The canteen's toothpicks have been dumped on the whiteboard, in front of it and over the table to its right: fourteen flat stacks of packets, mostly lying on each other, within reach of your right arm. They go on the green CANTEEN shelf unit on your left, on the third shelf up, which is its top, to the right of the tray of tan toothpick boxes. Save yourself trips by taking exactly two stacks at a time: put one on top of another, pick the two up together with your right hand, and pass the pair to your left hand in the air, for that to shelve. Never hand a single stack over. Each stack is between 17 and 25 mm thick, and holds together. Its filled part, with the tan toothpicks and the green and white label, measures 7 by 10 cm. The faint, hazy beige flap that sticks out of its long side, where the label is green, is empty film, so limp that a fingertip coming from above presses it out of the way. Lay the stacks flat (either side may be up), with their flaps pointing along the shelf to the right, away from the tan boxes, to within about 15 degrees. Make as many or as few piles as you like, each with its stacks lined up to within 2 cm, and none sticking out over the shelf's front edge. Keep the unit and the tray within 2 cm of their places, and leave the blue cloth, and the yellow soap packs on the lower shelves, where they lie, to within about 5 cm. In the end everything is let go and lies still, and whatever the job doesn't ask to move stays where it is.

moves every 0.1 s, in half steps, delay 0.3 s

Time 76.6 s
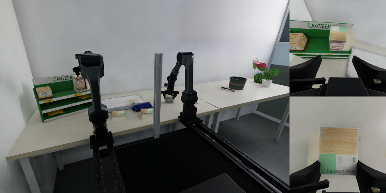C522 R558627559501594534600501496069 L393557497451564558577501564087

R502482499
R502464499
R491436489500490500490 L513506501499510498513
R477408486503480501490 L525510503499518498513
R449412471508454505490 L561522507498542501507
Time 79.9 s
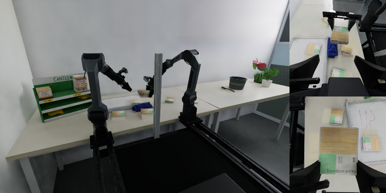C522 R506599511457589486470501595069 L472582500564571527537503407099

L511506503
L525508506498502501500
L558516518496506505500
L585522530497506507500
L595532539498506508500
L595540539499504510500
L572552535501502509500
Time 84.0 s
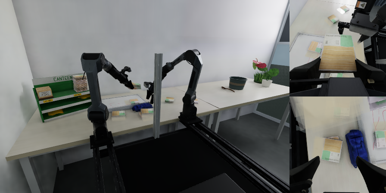C522 R510609500465593489476503597099 L473580502555574538555502417070

R504508500 L359458494507410500490
R502504503 L356458493509410499490
R502502503 L356456493511410498490
R502502503 L355454491511412498490
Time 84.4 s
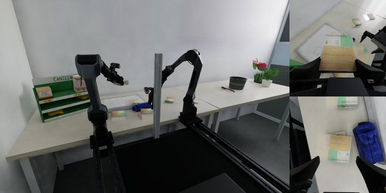C522 R512615494470595492482502598099 L451573500532573561587503451070

R502502503 L354450490512412500490
R502502503 L354446490513412501490
L354436492515412502490
L359432494517414504490
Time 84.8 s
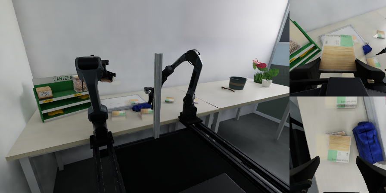C522 R512615494470595493482502598099 L429568498501572569600502497069

L365434495517418504490
L395452495512438504490
L421466495509456504490
L455478500506478506490
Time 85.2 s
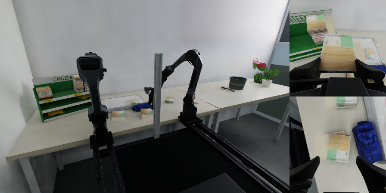C522 R512615494470595493482501598099 L408561495468570564590501544069

L475484506505490504490
L485486507503496505490
L491486508505498504490
L491486508505498504490
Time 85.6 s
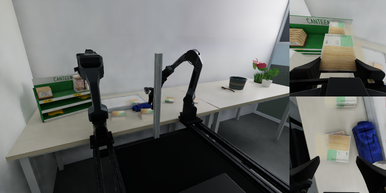C522 R512615494470595493482501598099 L397557494453569556577500564069

L491486508506500506490
L493488507503500505490
L495490508
L497492507
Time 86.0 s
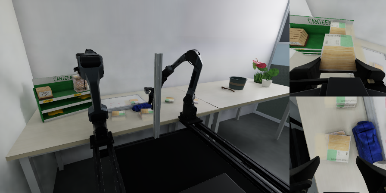C522 R512615494470595493482501598099 L396557494452569555576500565069

L500496504
hold
hold
hold
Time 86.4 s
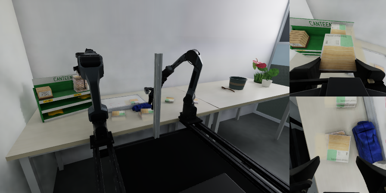C522 R512615494470595493482501598099 L395556495451567556575501566069

hold
R497516499500506500500 L490502511
R496530498500512500500 L481502522501500502490
R493552497500514500500 L456502551504502502490
R495564496499514498500 L438504574505502504490
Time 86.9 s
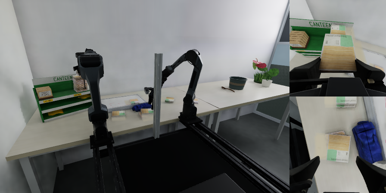C522 R512615494470595494482501598099 L395555495451567556575500566069

R496558498498510501500 L424504593508502505490
R497548499 L419504600508502505490
R497528499500500500492 L429512587507502503490
R497516499500500500492 L441520572504502502490
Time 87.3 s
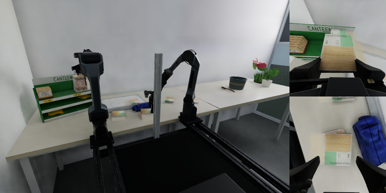C522 R512623494470595496489500599099 L387556504450565557575501566069

R499508498499498498485 L465526543
R499506498499498498485 L483526522
R501484497499498498485 L495512508503502501520
R501464497499500498485 L500504500503502501520
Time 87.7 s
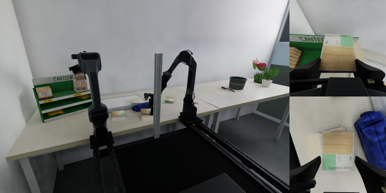C522 R511627494469595497490500600090 L376560518449563558576501565069

R471444502500496500485 L502504496502500499513
R442434506498494501485 L502512492
R395446514499488503485 L512504481
R363462519501484502485 L521494470495500496500
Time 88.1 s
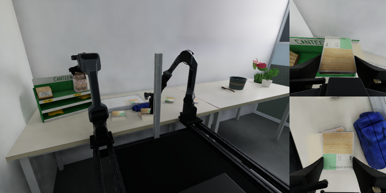C522 R511625494470595497490500600071 L374561521449561560576500565087

R380482516500486500492 L544472442495500496500
R412492510499490498492 L564456417492498495500
R457496503499494498492 L586460399492500495500
R481498500 L596468393492500495500
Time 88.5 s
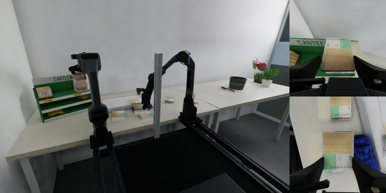C522 R495617497469595495483500599069 L375558518448559561576500565087

R494498499 L577488412492500495500
R496496500 L555500433491498494500
R496496500 L528512461492498495500
R497496502 L514518477492498495500
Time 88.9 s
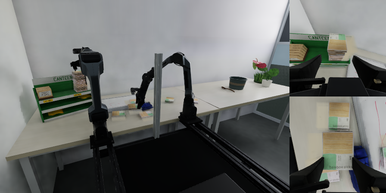C522 R487617497470595493480500598069 L388548504448559562577499564087

R497496502 L509522487491498496500
L506520491491498496500
L505520490492498495500
L504518491493500497500
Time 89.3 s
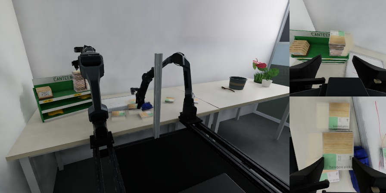C522 R487617497470595493479500598069 L392546499449559562576499564087

L503516493493500497500
L504510495
L503504498
hold
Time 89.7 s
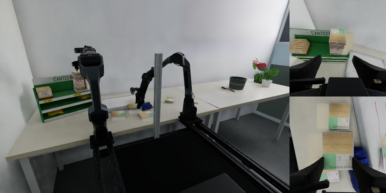C522 R486617497470595493479501598069 L392548498449561560576500565087

hold
hold
R486502497
R472502494
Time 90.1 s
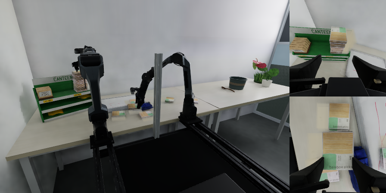C522 R486617497470595493479501598069 L393549497449563559576501565087

R436504488499504503490
R406504481
R379506477499506503490
R366506475499506503490
R390520479499506503490
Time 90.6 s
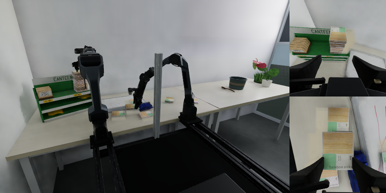C522 R480617497469595493480501598069 L393549497449563559576501565087

R419532484
R460538492
R483534499
R492518503501502502524
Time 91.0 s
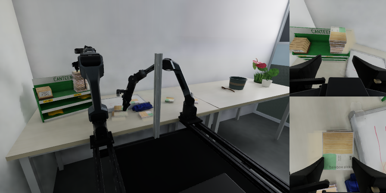C522 R459620492468594494482500598069 L393549497449563559576501565087

R490504504501500506524
R492502503500500504516
R496502500
hold
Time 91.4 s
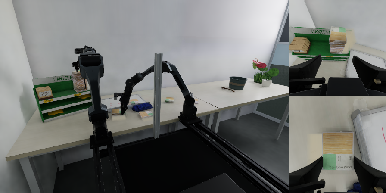C522 R457625491469595494483501599083 L393549497449563559576501565087

hold
hold
R500510500
R503516501
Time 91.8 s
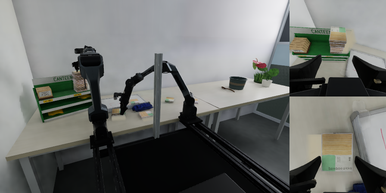C522 R456625492468595494483500599092 L393549497449563559576501565087

R503528501
R504538500500498500500
R504536500 L510504501500508500512
R504532500500496500500 L522510501498514501512
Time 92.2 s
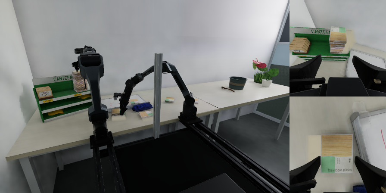C522 R455626492467594494483500598092 L393549497449563559576501565088

R506520501499498498492 L550522504497534502507
R506512501499498498492 L574536505497552502500
R506506501499500498485 L598546509495568503500
R507504503499500498485 L608550510495574503500
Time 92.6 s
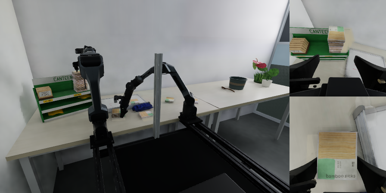C522 R455631491466594494481500598091 L395549497452563561579501561099

R507488503499502498485 L610552509495578503500
R507472503499502498485 L610552507495578503500
R514436503499500498485 L612554505495578503500
R518400506500500500485 L616558501492580503500
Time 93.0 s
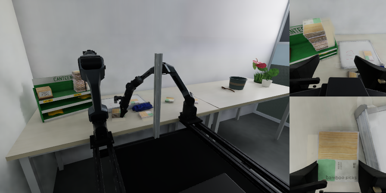C522 R455632491466594493480500598072 L411556499477566572596503527099

R550388523500498504492 L616562501489580502500
R580390537501498509492 L620564500488582500500
R617410552500494512492 L622566499488582500500
R637430553497492511490 L621566497488582500500
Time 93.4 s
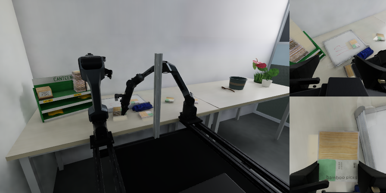C522 R459625491469595492480502598070 L429562500508566574598507483099

R643438555499488513490 L621564497488580500500
R642438553499488513490 L620560496488580500500
R634438548500488514490 L614550497490576499500
R628442543499488513490 L606546495490574499500
